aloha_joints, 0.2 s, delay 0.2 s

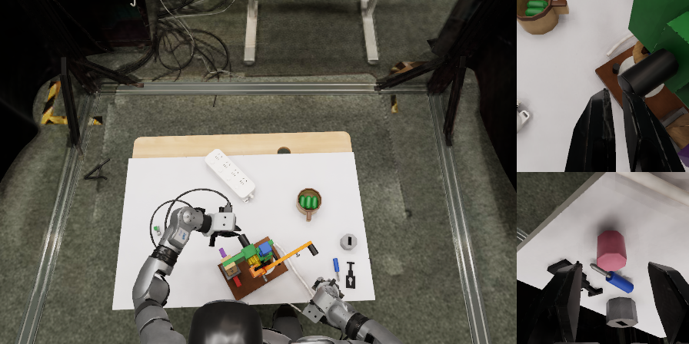R joints -5 -61 48 -19 -71 9 55, 162 -246 62, 27 -22 -94, 63 78 0, 48. L joints -55 36 -40 28 -11 9 -70, 308 19 167, -7 -76 -65, -99 10 -1, 9. Camera 65 -42 1196, 38 0 -92, -3 -100 -1
[-0.954, 0.620, -0.695, 0.490, -0.190, 0.150, -1.223, 0.11, -0.080, -1.073, 0.841, -0.325, -1.244, 0.155, 0.966, 0.60]

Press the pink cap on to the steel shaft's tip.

[-0.954, 0.620, -0.695, 0.490, -0.190, 0.150, -1.223, 0.10, -0.105, -1.035, 0.863, -0.233, -1.262, 0.127, 0.921, 0.61]
